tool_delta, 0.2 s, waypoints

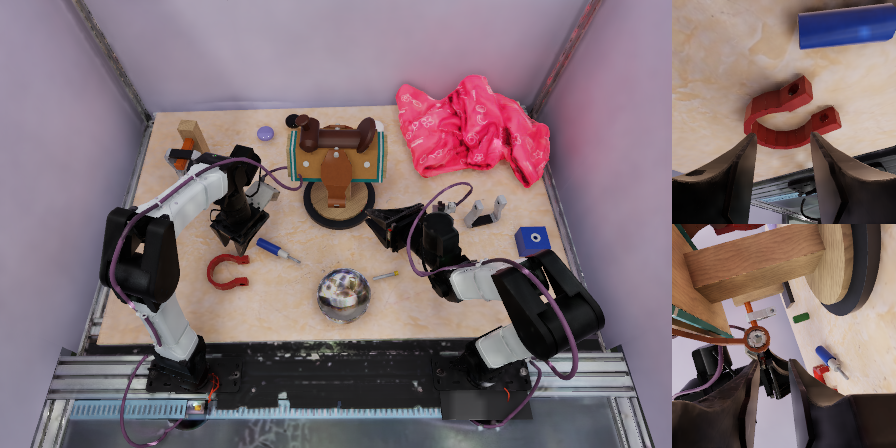R 60 828 481, -54 27 79, 3 95 -30, 25. L -262 881 440, -3 100 -2, 83 1 -56, 41. Camera 951, -3 87 49, 100 3 0

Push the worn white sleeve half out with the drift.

R496484499508500501501 L529534493486495394501
